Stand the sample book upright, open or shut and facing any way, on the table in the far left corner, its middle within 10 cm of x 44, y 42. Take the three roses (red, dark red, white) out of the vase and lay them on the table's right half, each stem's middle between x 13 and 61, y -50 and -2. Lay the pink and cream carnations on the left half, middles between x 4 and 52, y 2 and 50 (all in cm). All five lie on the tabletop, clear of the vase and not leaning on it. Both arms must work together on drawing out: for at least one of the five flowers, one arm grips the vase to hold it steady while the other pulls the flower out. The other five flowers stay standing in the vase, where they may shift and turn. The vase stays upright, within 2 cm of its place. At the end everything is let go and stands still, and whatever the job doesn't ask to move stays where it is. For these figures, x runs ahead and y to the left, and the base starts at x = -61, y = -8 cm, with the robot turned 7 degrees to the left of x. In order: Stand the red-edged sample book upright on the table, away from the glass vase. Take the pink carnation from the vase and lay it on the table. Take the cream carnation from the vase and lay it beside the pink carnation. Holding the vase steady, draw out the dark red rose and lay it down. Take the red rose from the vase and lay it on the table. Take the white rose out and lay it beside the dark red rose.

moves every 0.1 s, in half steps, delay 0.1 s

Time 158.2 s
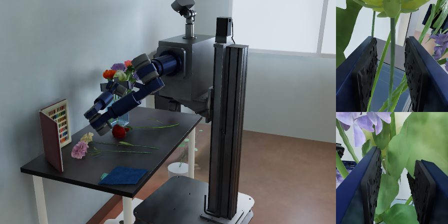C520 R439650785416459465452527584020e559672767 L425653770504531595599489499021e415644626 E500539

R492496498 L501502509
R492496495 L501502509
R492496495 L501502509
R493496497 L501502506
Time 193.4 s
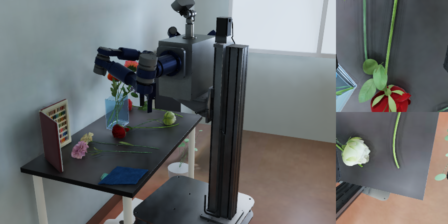C520 R498656821492594467534533588085e561622848 L464675738498599511550511414085e420587676 E500539

L489492481
L489492481
L487492480
L486492478
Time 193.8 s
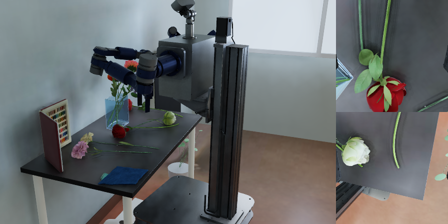C520 R498656821492594467534533588085e561622848 L461673732498599511550511414085e415586671 E500539

L485490479
L485490479
L486490478
L486492478499500498500
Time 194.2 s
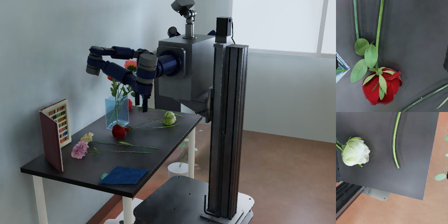C520 R498656821492594467534533588085e561622848 L458671728498599511550511414085e412585667 E500539

L489492481
L487492482
L486492478
L486490478
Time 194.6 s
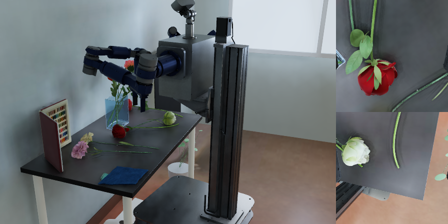C520 R498656821492594467534533588085e561622848 L455669724499599511550510414085e409584663 E500539

L485490479
L485490479
L486490478
L486490478
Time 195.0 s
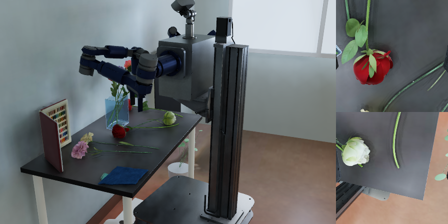C520 R498656821492594467534533588085e561622848 L452667718499599511550510414085e406583658 E500539

L489492481
L489494481
L486492481
L485490479
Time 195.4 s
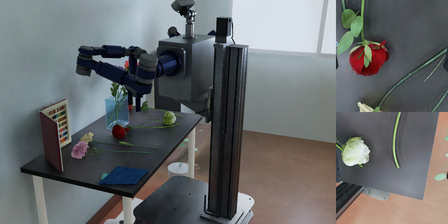C520 R498656821492594467534533588085e561622848 L450665715499599511550510414085e404582653 E500539

L486490478
L486490478
L486490478
L486490478
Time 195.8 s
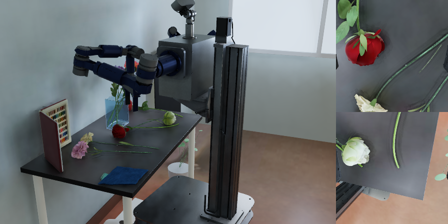C520 R498656821492594467534533588085e561622848 L447663710499599511550510414085e401581648 E500539

L487492482
L487492482
L487490480
L486490481
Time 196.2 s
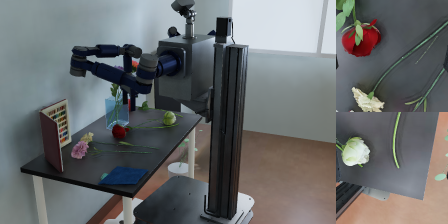C520 R498656821492594467534533588085e561622848 L444661705499599511550510414085e399581642 E500539

L486492481
L487492480
L490492483
L489494486
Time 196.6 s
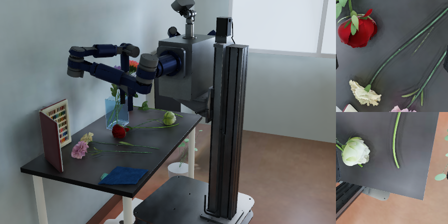C520 R498656821492594467534533588085e561622848 L441660701499599511550510414085e398580638 E500539

L490494487
L492494486e497488480
L494496490e498490485
L493496493
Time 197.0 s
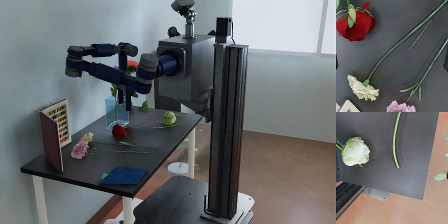C520 R498656821492594467534533588085e561622848 L440658699499599511550510414085e397579634 E500539

L495496491
L495496491
L496496493
L496496493
